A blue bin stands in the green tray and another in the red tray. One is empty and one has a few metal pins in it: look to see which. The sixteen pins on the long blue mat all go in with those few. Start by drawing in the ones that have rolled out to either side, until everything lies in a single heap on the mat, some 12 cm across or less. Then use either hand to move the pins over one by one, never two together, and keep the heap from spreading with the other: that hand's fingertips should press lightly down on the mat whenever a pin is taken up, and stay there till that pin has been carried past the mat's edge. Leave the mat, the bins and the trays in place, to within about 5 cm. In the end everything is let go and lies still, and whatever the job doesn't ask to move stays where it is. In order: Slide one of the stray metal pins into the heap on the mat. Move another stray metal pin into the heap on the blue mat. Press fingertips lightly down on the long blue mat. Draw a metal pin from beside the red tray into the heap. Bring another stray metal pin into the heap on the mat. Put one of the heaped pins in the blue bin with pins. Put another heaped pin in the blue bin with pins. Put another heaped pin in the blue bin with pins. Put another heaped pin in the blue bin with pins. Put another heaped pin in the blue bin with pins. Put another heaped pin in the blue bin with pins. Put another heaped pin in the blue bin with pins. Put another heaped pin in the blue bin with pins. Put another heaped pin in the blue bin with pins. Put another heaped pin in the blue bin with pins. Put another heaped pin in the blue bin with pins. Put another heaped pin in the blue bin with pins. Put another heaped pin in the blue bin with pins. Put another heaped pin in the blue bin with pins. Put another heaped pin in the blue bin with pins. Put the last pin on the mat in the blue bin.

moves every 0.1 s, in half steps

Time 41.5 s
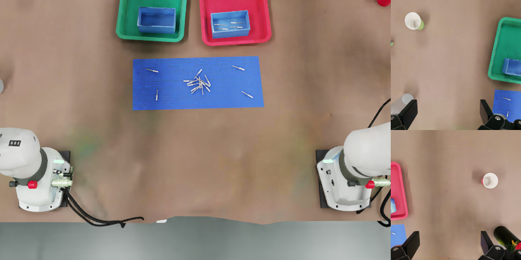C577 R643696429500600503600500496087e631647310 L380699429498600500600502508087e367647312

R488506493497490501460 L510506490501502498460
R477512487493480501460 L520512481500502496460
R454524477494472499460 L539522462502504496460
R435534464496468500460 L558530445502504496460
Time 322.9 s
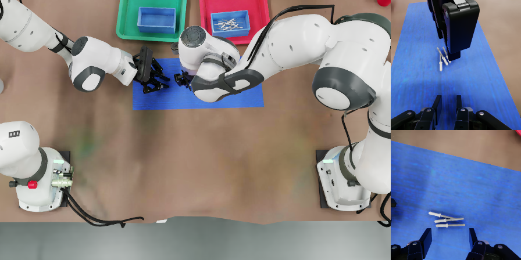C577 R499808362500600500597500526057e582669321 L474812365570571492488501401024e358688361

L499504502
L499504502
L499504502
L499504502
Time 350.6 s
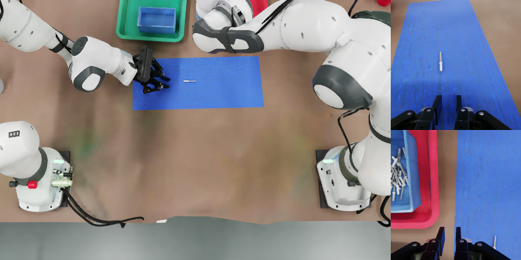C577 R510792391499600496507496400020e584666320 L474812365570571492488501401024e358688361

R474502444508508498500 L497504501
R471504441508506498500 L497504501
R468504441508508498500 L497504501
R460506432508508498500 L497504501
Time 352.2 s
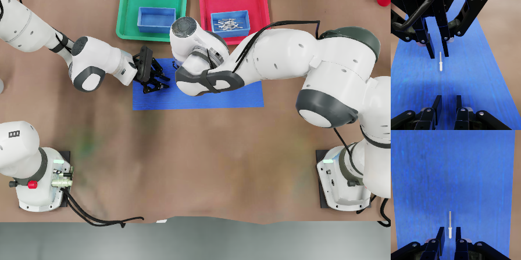C577 R494806366500600497502497400020e574672314 L474812365570571492488501401024e358688361

R495526504506504501500 L497504501
R493518505506504501500 L497504501
R493514505506504501500e486508488 L497504501
R493514505506504501500e484508487 L497504501
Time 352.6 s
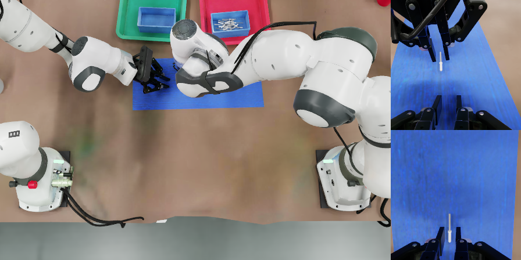C577 R494809366501600497502497400020e573673314 L474812365570571492488501401024e358688361

R493516505506504501500 L497504501
R493516505506504501500 L497504501
R493518508506504501500 L497504501
R494516511506502501500 L497504501
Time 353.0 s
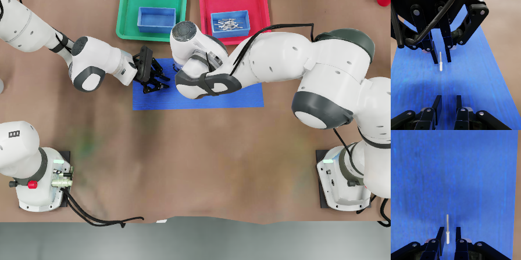C577 R494810365501600497501497400020e572673313 L474812365570571492488501401024e358688361

R494516511506502501500 L497504501
R494514511506502501500 L497504501
R492514510506502501500 L497504501
R492510510506502501500 L497504501
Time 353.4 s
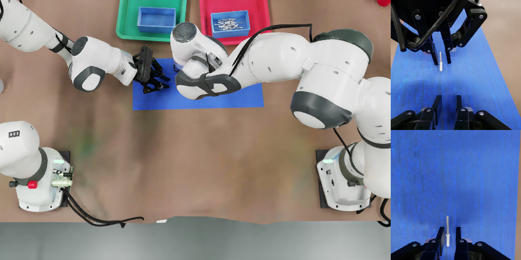C577 R494811366501600497501497400020e572674314 L474812365570571492488501401024e358688361

R492508510506502501500 L497504501
R492506510506502501500 L497504501
R492506510506502501500 L497504501
R492506510506502501500 L497504501
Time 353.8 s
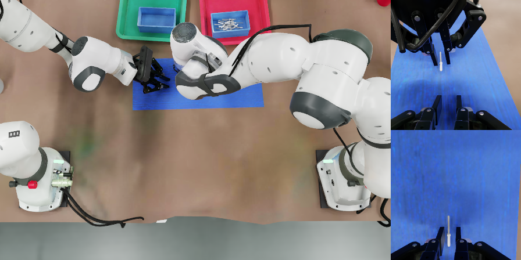C577 R494812366501600498501498400020e572674313 L474812365570571492488501401024e358688361

R493506508506502501500 L497504501
R495506504 L497504501
R497502501 L497504501
L497504501
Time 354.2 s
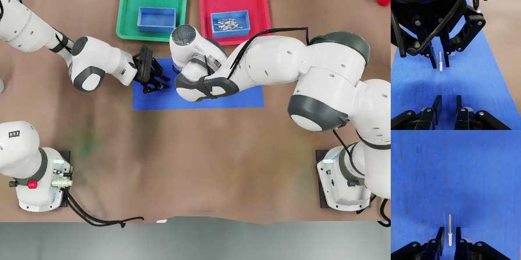C577 R493812367500600500502500400020e571675312 L474812365570571492488501401024e358688361

L497504501
L497504501
L497504501
L497504501
L497504501
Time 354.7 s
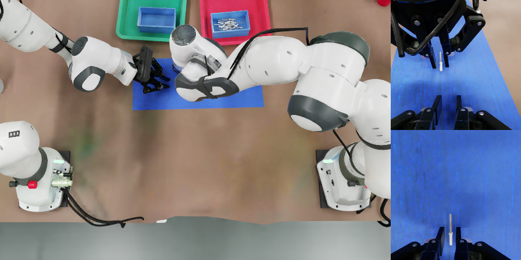C577 R493812367500600500501500400020e571675312 L474812365570571492488501401024e358688361

L497504501
L497504501
R502502501 L497504501
L497504501
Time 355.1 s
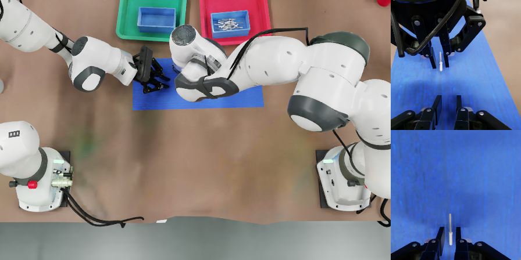C577 R493812367500600500500500400020e571675312 L474812365570571492488501401024e358688361

R502504501500500500480 L497504501
R502504501500500500480 L497504501
R502504501500500500483 L497504501
R502504501500500500493 L497504501
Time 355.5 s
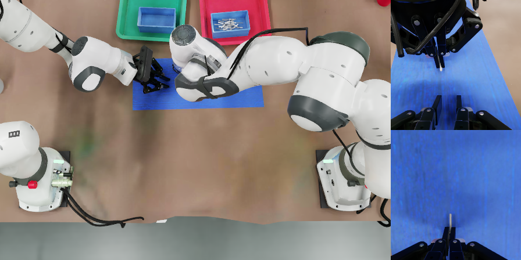C577 R493812367500600500500500400005e571675312 L474812365570571492488501401024e358688361

R503504499500500500495 L497504501
R503502499500500500495 L497504501
R501502498500500500495 L497504501
L497504501
L497504501
L497504501
L497504501
R506488497 L497504501
R510474494 L497504501
R510450494 L497504501
R510424494 L497504501
R525394509 L497504501
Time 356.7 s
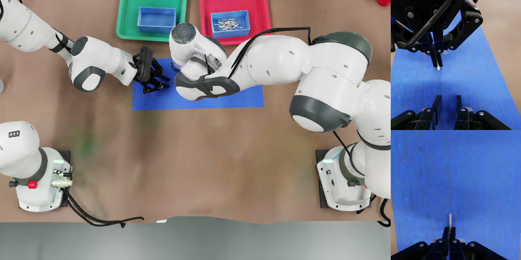C577 R491808368499600501500501400005e572673312 L474812365570571492488501401024e358688361

R545376522 L497504501
R566396541 L497504501
R582424554497496496495 L497504501
R590456561496494495495 L497504501
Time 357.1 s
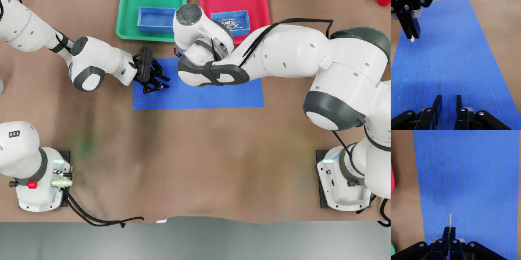C577 R496795375498600502497502400005e578667311 L474812365570571492488501401024e358688361

R591476566496494495495 L497504501
R587482566496492495495 L497504501
R583480564496492495495 L497504501
R581476561495492497495 L497504501
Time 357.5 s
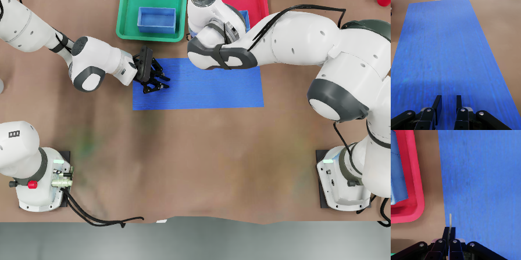C577 R507794388499600502497502400005e581666315 L474812365570571492488501401024e358688361

R576474560495492497495 L497504501
R574472561495492497495 L497504501
R573472563495492497495 L497504501
R570472564494492499495 L497504501
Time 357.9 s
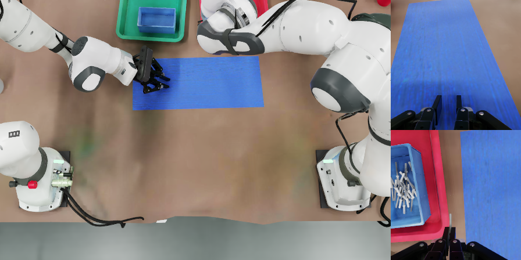C577 R517793399500600502497502400005e584666319 L474812365570571492488501401024e358688361

R566474566494492499495 L497504501
R565478568494494499495 L497504501
R562484569494494499495 L497504501
R562490571496494500495 L497504501
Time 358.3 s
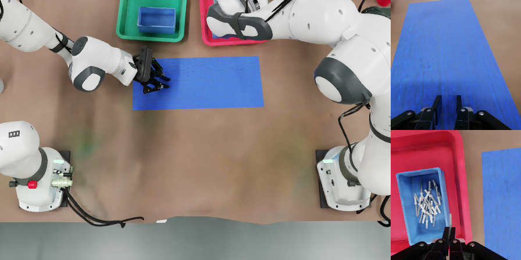C577 R527790410500600502497502400005e587666323 L474812365570571492488501401024e358688361

R558510569495492502495 L497504501
R553526566493492501495 L497504501
R545536559493494501495 L497504501
R529532543494494499495 L497504501
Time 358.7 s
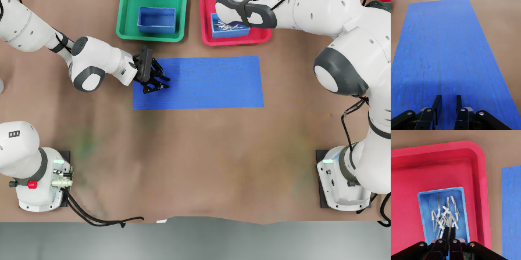C577 R535793419500600502497502400005e588669327 L474812365570571492488501401024e358688361

R513536526496494500495 L497504501
R500536512496492500495 L497504501
R494536506496492503495 L497504501
R494534506496494503495 L497504501
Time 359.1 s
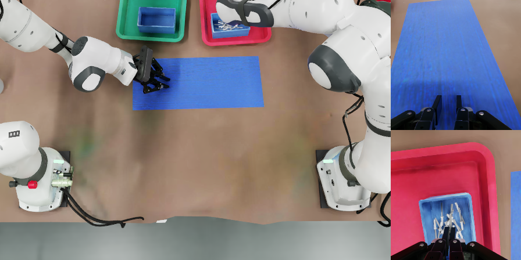C577 R537799421502600501497501400005e587672330 L474812365570571492488501401024e358688361

R494530506498494504495 L497504501
R494524506498494504495 L497504501
R494514506498494504495 L497504501
R493512505498494504495 L497504501
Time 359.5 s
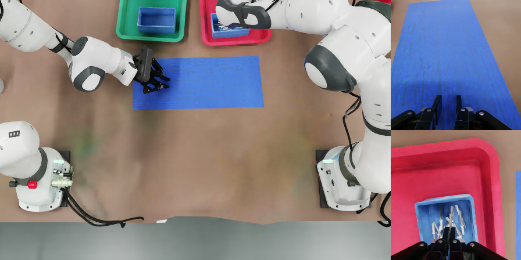C577 R537803421502600501497501400005e586674331 L474812365570571492488501401024e358688361

R493512505497494505495 L497504501
R493516505495494504495 L497504501
R494514503495494504495 L497504501
R493510505496494503495 L497504501
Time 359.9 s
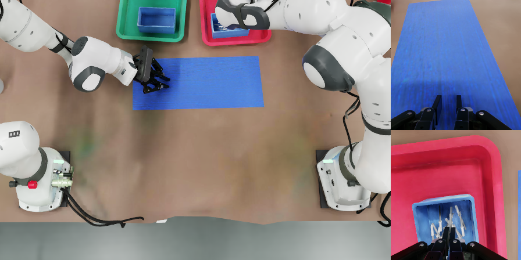C577 R537805421502600501497501400005e585675332 L474812365570571492488501401024e358688361

R493506505498494504495 L497504501
R493502505498494504495 L497504501
R495500504497494505495 L497504501
R495498504497494505495 L497504501
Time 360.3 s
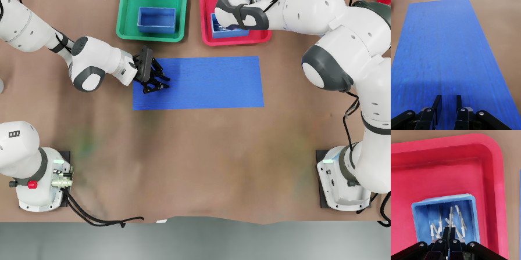C577 R537805421502600501497501400005e585676332 L474812365570571492488501401024e358688361

R495498504497494505495 L497504501
R496498503498494504495 L497504501
R496498503496494503495 L497504501
R495498502496494503495 L497504501
R495498502496494503495 L497504501
R496500503496494503495 L497504501
R497500501496494503495 L497504501
R497500501496494503495 L497504501
R497500501496494503495 L497504501
R497498501496494503495 L497504501
R497498501496494503514 L497504501
R497498501496494503508 L497504501
R497498501496496503507 L497504501
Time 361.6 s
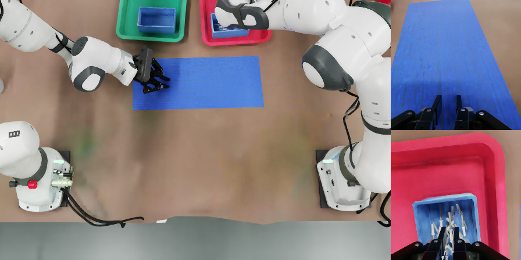C577 R537805422501600501498501400014e585676332 L474812365570571492488501401024e358688361

R497498501496496503500 L497504501
L497504501
L497504501
L497504501
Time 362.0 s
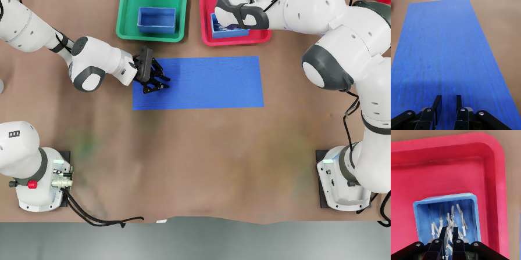C577 R537805422501600501499501400012e585676333 L474812365570571492488501401024e358688361

L497504501
L497504501
L497504501
L497504501
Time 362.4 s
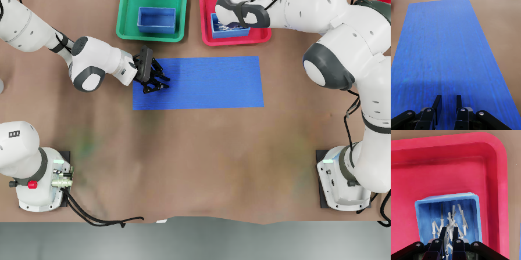C577 R537805422500600500500500400013e586676333 L474812365570571492488501401024e358688361

R500488496 L497498501
R500474496 L497492501
R502446496 L497478501500500509500
R504418493 L497464501500500516500
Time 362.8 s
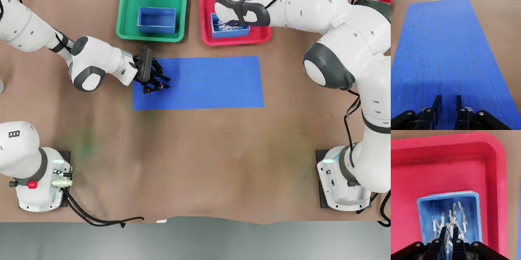C577 R536803422500600499500499400013e586675333 L475812365569572492488501401024e358688361

R508420490 L497462501502500517500
R519408490501490498500 L491452500502498522500
R531404490502478496500 L486448497503498524500
R538406489502472496500 L481448494502496526500
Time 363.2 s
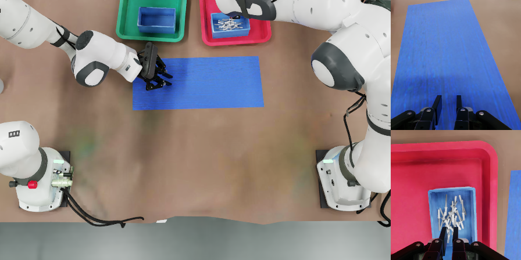C577 R535791423498600499506499400013e589670330 L477807366566575492486501401024e359683358

R555404487502468496540 L477446492502496526540
R568406485502466496540 L473448492501496528540
R574414482503468495540 L469452490502494526540
R585422478503466495540 L467454489502494526540
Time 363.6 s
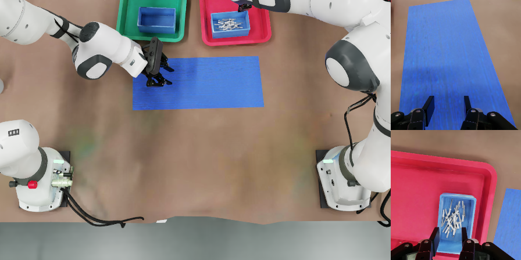C577 R541778424498600499522499403040e595664327 L478801367560580492486501401049e360675353

R590428477503464495540 L466456488502494529540
R591438475502466496540 L467460486502494529533
R598440476502466496533 L467458486502494529524
R600440476502466496523 L466460488503494527515
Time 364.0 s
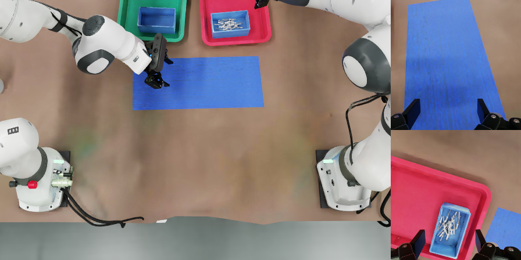C577 R551769424498600499539500408079e601659324 L478795366553585492486500401084e359669348

R599444475503466495513 L466462491503494527506
R574460474503476495500 L465474492504494523500
R574460474503470495500 L466470495504494525500
R578458475502464496500 L468462496505494528500
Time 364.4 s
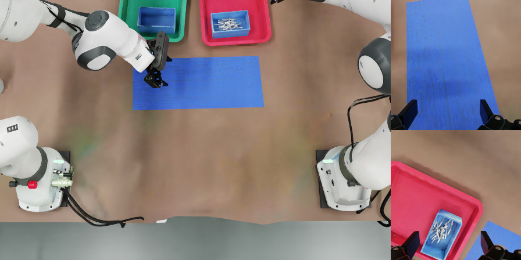C577 R561762424498600499552500415087e607655320 L477790365547588493485499401087e359665343

R570464477502462496500 L471460498504494530500
R560472478502468496500 L472464501507494529500
R545482477503472495500 L472474501506494526500
R536490476501474494500 L470480500507494524500
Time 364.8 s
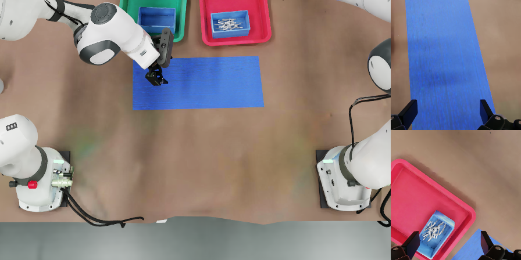C577 R567758424497600499566501425087e610653318 L478784365539592493485499401087e359661339

R529494477501480494500 L470486500506492522500
R527496481501488494500 L470488501507492524500
R524498481503494495500 L470488501507492529500
R523498483503498495500 L471492502506494526500
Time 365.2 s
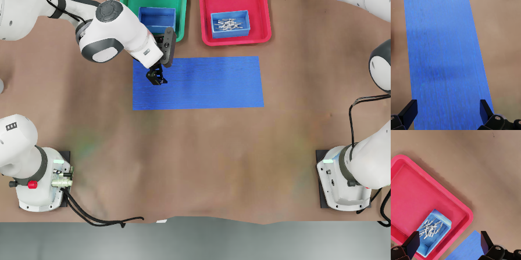C577 R567758423498600499570501429087e611653318 L477783365533594494485499401087e360659337

R523498483 L476494503507494520500
R523498483 L477498501506494515500
R523498483 L476500498505492512500
R523498483 L476502498505492512500
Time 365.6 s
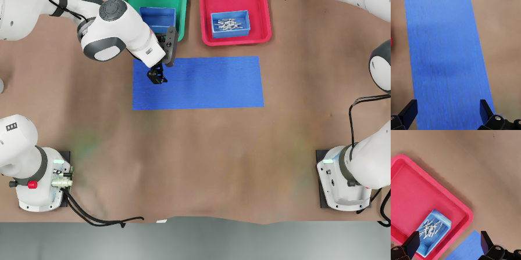C577 R567758423498600499570500429087e611653318 L477782366531595495485499401087e362658336

R522496485 L476502498505492512500
R522496485 L476502498505494512500
R518496485 L476502498505494512500
R516498488 L476502498505494512500
